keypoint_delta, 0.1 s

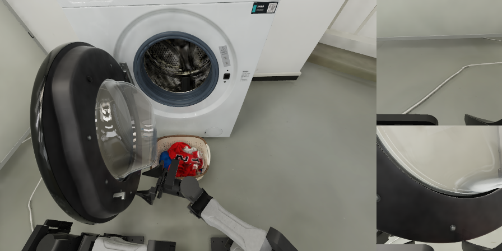R -193 578 161, -97 -15 21, 17 20 96, 73. L -569 727 -7, -96 24 10, 10 0 99, 73. Camera 844, -2 80 60, 100 3 0

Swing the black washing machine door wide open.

R453486494501486522516482519 L500500500
